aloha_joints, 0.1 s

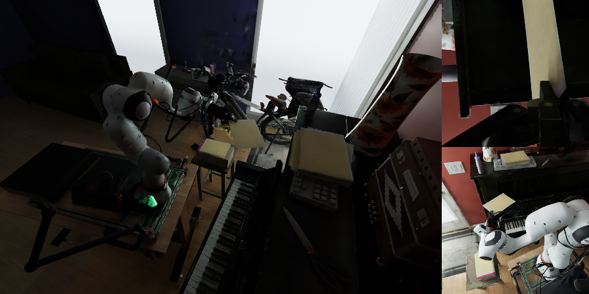R joints 73 -16 -3 -142 -85 93 37, 311 -393 453, -34 -93 -13, 5 12 -99, 4. Camera -556 -518 1102, 69 17 -70, 23 -97 0
[1.276, -0.278, -0.049, -2.473, -1.491, 1.626, 0.641, 0.04]

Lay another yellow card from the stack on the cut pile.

[1.222, -0.224, -0.071, -2.258, -1.420, 1.515, 0.488, 0.00]
